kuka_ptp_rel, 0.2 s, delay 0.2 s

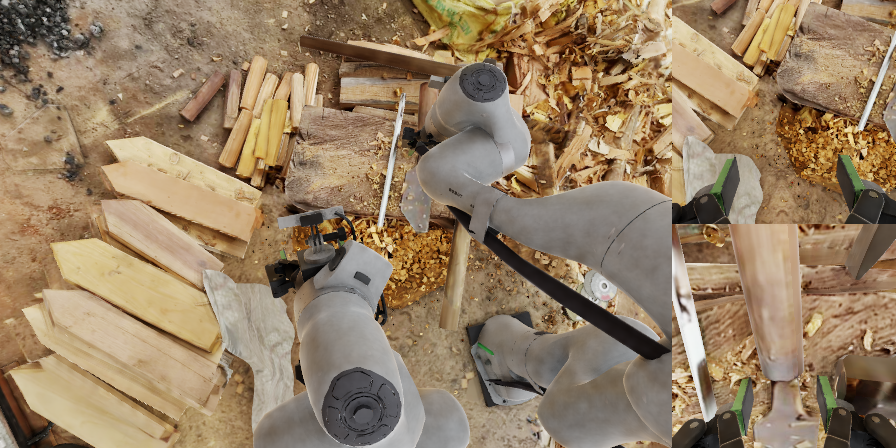R joints 35 9 -20 -129 1 134 38, 506 -63 145, -4 -6 -100, -39 -92 7, 60. L joints 5 -62 6 -161 1 125 10, 343 251 378, 44 0 -90, 1 -100 1, 88. Camera 328 275 1031, 7 -11 -99, -23 -97 9

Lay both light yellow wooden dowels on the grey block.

R: GRIP(60.5)
